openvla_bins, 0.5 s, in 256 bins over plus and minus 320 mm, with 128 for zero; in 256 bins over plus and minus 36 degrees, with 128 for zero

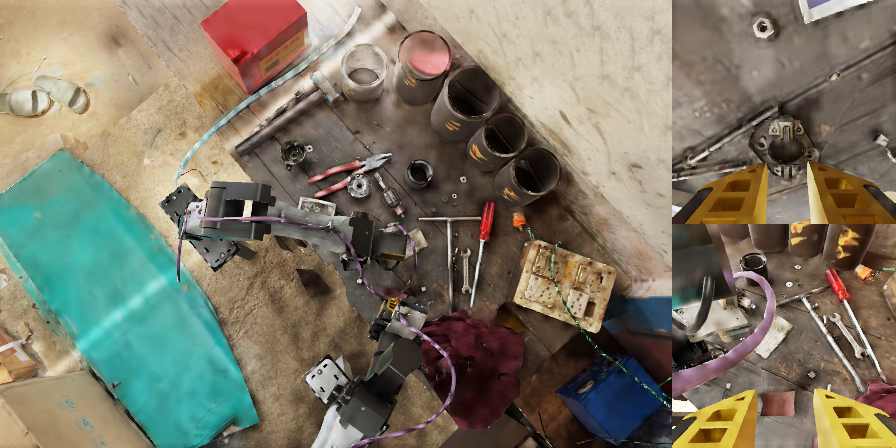R 138 164 1126, 31 -67 68, 92 39 -5, 31. L 39 56 1287, 0 13 99, 19 97 -13, 21. Camera 1301, 0 -13 -99

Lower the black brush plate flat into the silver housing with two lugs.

128 128 128 128 128 128 82 128 128 124 127 128 127 0
